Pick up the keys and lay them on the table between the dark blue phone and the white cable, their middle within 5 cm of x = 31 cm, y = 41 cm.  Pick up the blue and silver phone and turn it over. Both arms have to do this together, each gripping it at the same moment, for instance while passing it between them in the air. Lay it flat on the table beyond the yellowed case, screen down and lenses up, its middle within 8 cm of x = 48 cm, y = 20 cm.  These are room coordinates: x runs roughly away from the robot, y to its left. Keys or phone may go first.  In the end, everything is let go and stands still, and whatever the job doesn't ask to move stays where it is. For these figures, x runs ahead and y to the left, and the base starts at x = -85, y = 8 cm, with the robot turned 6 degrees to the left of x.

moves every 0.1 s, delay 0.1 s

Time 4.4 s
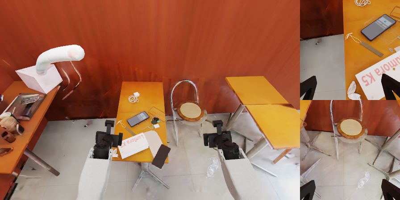C546 R586685359509563577599484502089e579654208 L443687360494562578599514497089e449654209 E500547

B520495499
B520495500
B520495500
B520496499
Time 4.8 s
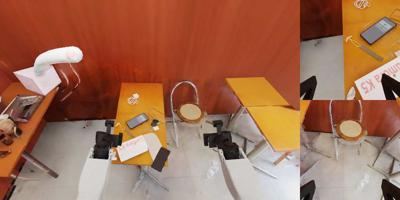C546 R587686362509563577599484502089e580655211 L444688363494562578599514497089e450655212 E500547

B520496499
B520496499
B520496500
B520496500
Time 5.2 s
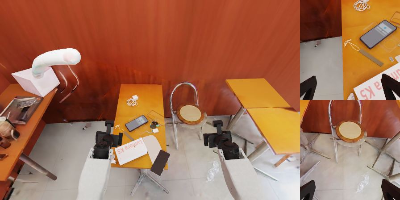C547 R586689357510563577599484501089e577658206 L442691360495562578599514496089e447658209 E500547

B520496499
B520496500
B520496500
B520496499
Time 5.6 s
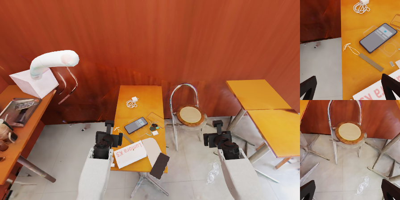C546 R589683365508563577599484503089e583653214 L446685365493562578599514498089e453653214 E500547

B520495499
B515496499
B510497500
B505498500
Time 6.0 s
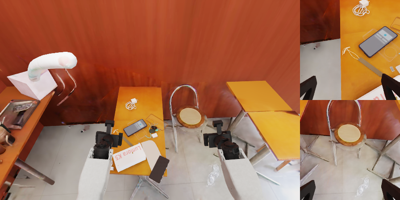C546 R588685362508563577599484503089e583654211 L445687362493562578599514498089e453654211 E500547

hold
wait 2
L504502497499501500500
L509504495
L519509490498504499500
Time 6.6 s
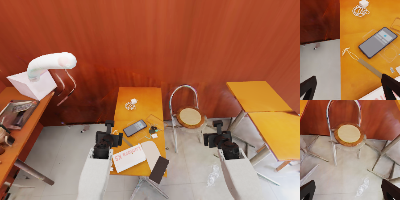C547 R591686357509563577599484502089e583655206 L449688358494563578599514496089e454655207 E500547

L528514484496505499500
L532516481495506499500
L532516481496506499500
L529514483496506499500
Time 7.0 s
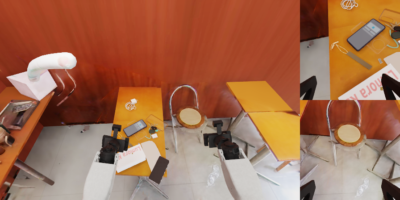C547 R591686357509563577599484502089e583655206 L460694352501566575599512488089e454655203 E500547

L530514482496506499500
L531514483496506499500
L531515482496506499500
L521511487497504500500
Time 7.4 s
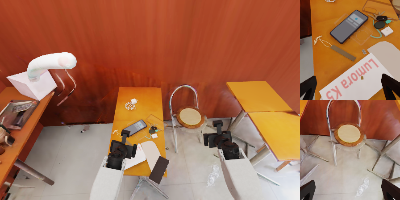C547 R591686357509563577599484502089e583655206 L472699346508570571597510479089e455655200 E500547

L521511487497504500500
L526513485496505499500
L532515482496506499500
L524511486497504499500
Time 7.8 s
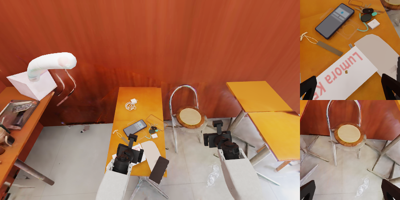C547 R591686357509563577599484502089e583655206 L482702341513573568596509473089e456655198 E500547

L522512486497504499500
L526514485496505499500
L531516482495506500500
L523512487496504499500
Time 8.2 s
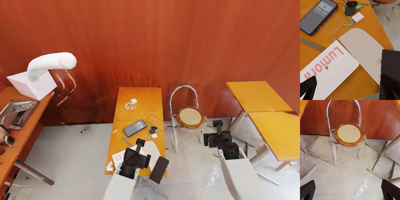C547 R591686357509563577599484502089e583655206 L492707335518576563594507466089e457655196 E500547

L521512488497503499500
L525514486496504499500
L531516482496506500500
L524511487497504499500
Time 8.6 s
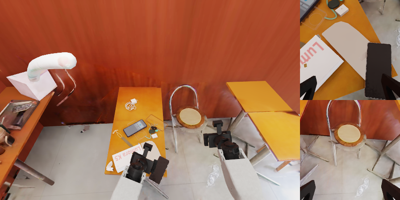C547 R591686357509563577599484502089e583655206 L501712330522578558592504460089e459655195 E500547

L521513491496504500500
L523518491495504500500
L523518492495504500500e513501505
L520517496495503500500e515501508
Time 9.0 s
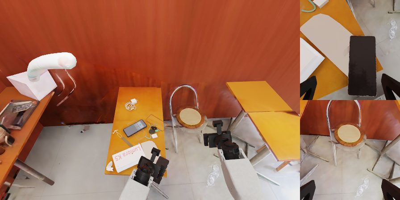C547 R591686357509563577599484502089e583655206 L510719325525582552589502455089e461655197 E500547

L518518499495502501500
L514516502496502501500
L509509503
L506508504498500501500
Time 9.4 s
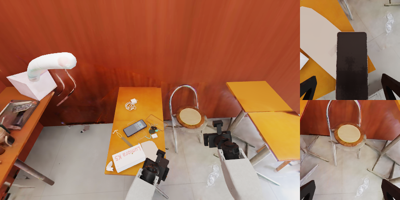C547 R591686357509563577599484502089e583655206 L514724325525584548588500453089e465655200 E500547

L505509504497500502500
L505509504497500501500
L505506505
L503506504499500501500
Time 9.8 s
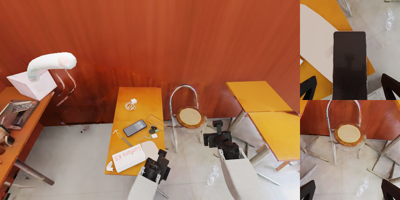C547 R591686357509563577599484502089e583655206 L516727326524586545588500453089e467655203 E500547

L503508502
L504507503498501501500
L503505503
L502501503
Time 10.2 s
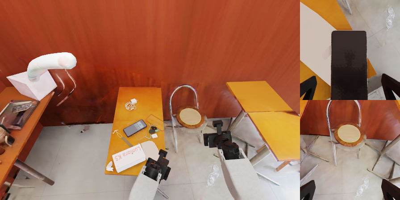C547 R591686357509563577599484502089e583655206 L517731327523587543588500453089e468655205 E500547

hold
hold
hold
L501504501499500501500
L502507502498500501500
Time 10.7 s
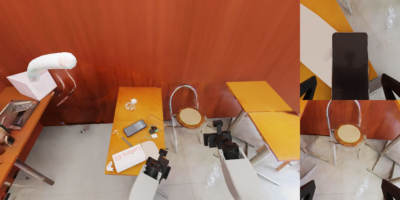C547 R591686357509563577599484502089e583655206 L516731328523588543588500453089e468655207 E500547

L503513504496501502500
L504516508495502502500
L502511507497501501500
L501509507498501501500
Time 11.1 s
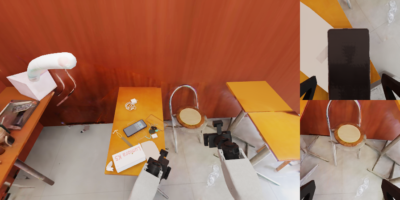C547 R591686357509563577599484502089e583655206 L517736329521590538587500451089e469655211 E500547

L502510504
L502513502498501501500
L502507502
L503504503
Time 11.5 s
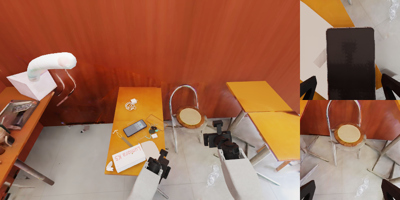C547 R591686357509563577599484502089e583655206 L517741330519592535587500451089e470655215 E500547

L502505502
L502507501
L501506500e496500506
L501505501499500500495e495500506
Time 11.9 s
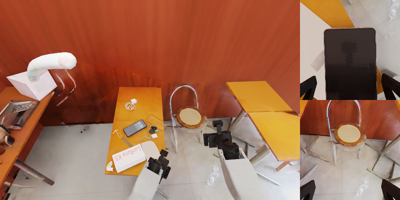C547 R591686357509563577599484502089e583655206 L518743330520592534587500450089e471655216 E500547

L500504502500500500495
L496503503500500501478
L496502502500500501481
L498502500500500500480
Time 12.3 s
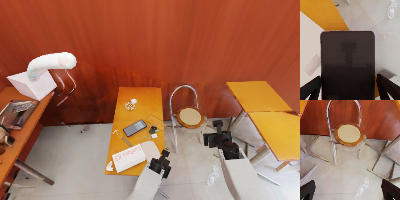C547 R591686357509563577599484502089e583655206 L520743330520592534587500450073e471655218 E500547

L497502500500500500483
L497502499500500500483
L497501500500500500483
L497502500
L498501500
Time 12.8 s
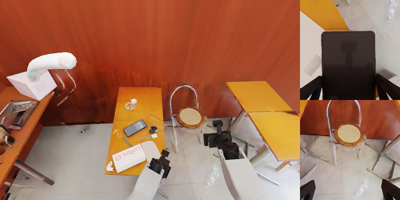C547 R591686357509563577599484502089e583655206 L520743331521592534586499450073e470655218 E500547

L498501500
L499501499
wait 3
R497501498500499503500 L500494500
R494501497500498505500 L500488500
R487503494500497510500 L499476500500500499490
R483505491499496514500 L503464503501500497490
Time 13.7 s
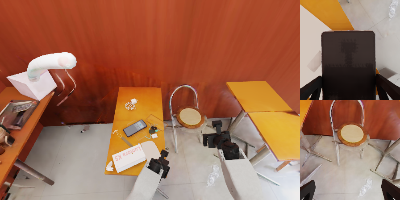C547 R588686356503564577599490505089e583655205 L517741329519592533587500450073e469655217 E500547

R481505489499495517500 L505462506501499492490
R477506488499494518500 L506465508500499486490
R477506488499494519500 L503472508500498482490
R478506488499495519500 L499477508500498481490
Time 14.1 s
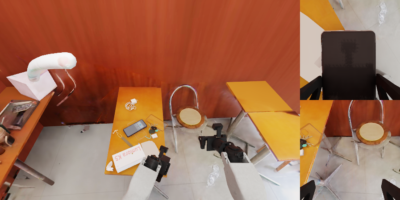C547 R580688352480563575598515513089e582655203 L519729331533589532586485451073e465655214 E500547

R479506488499495518500 L500479509500498481490
R478508488499495518500 L504479507499499480490
R478508488499494518500 L504477508499498479490
R479507488499494518500e505499496 L504476509500498479490
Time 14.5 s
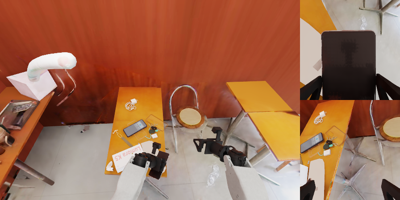C547 R572689349461556573591537520089e582655201 L518724332552579531581464454073e461655214 E500547

R479507488498494518500e506499497 L504478509500498480490
R481508488498494518500 L505479507499498479490
R481508488498495517500 L504478508499498479490e492499506
R479507489499495518500 L503477509499498479490e492499507
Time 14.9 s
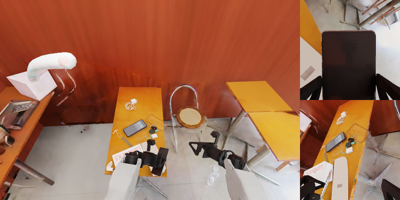C547 R563691344440543567574561527089e582655200 L519716335573560532568439459073e459655215 E500547

R478506489499494518500 L501476510500499480490
R478507489499494518500 L502476511500498480490
R478507489498495518500 L503476510500498479490
R477505491499495519500e503500506 L506475509500498478490
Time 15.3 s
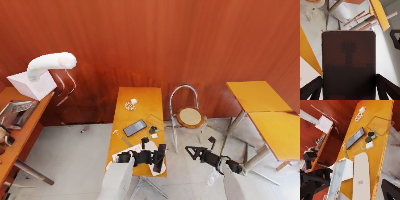C547 R555693339426526561554578531089e582655201 L517710337586539532550422462073e458655218 E500547

R476504491499494519500e503500508 L507475509500498478490
R477506490499493518500 L506474510500498478490
R484506492499495516500 L506475510500499479490e503499512
R484504494499496514500 L505477509500499482490e502499511
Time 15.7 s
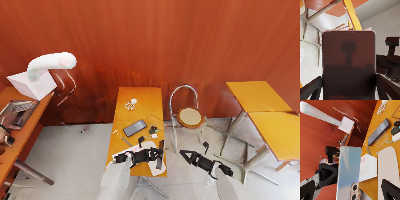C547 R546695335417508555531589534089e581655203 L518704339592518534530412464073e459655220 E500547

R486503496499497511500 L503481508500499487490
R486502497499497510500 L504483506500499488490
R489501497500497509500 L503484505501499489490
R491501498500498507500 L504485505501499490490
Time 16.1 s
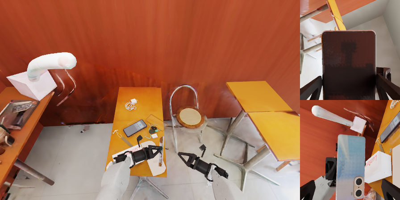C547 R541696332414494550514593534089e580655206 L518699341593502536514407467073e460654223 E500547

R493501499500499506500 L505484505501499491490
R493500498500499506500e503500505 L505485505501499491490
R491501498500498506500e504500505 L504485505501500491490e499499506
R492501497500497505500 L504485505501500492490e497499506
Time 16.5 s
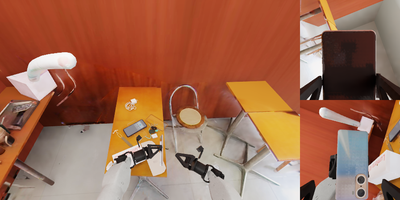C547 R536696331413486548504594535089e580655208 L518697342592493537506406468073e461654224 E500547

R499501500500499503500 L503487504502500494490
R502499502 L501490504502500496490
R501500502 L501492503
R501500501 L502492502
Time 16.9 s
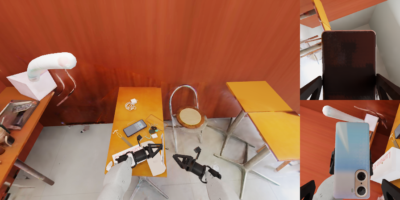C547 R535697331413484547502594534089e580655209 L519696342592489537502405468073e461654225 E500547

L502491502
L502491502
L502492502
L501495502
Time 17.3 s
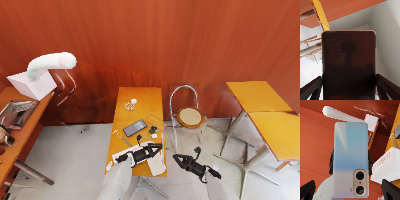C547 R535697331413484547502594535089e580655209 L519694343592488537501406467073e461654226 E500547

L501497501
hold
hold
hold
